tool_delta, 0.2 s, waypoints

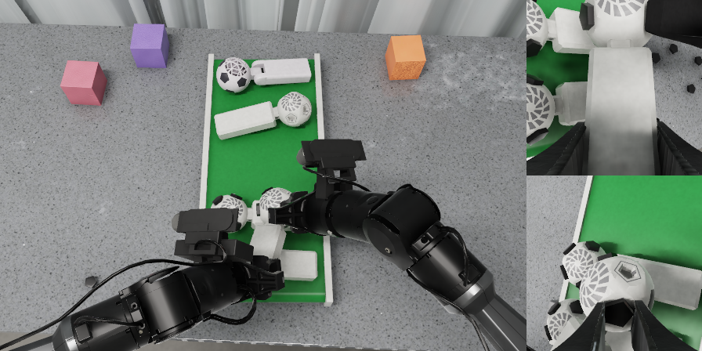R 38 683 267, -46 81 37, 89 40 22, 18. L -12 694 184, 49 77 40, 87 -47 -14, 44. Camera 850, -1 91 42, 100 1 0

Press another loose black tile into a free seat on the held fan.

R499501504500499501495 L501502499498500500456
